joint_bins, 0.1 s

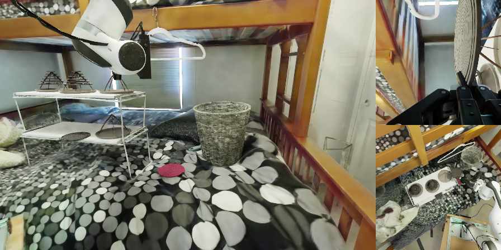R joints -8 -12 19 -135 103 105 147, 335 -494 588, 98 -17 -4, -3 6 -100, 5. Camera -498 -238 587, 77 -56 -31, -60 -80 -2

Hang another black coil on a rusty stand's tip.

128 128 128 128 128 128 128 1
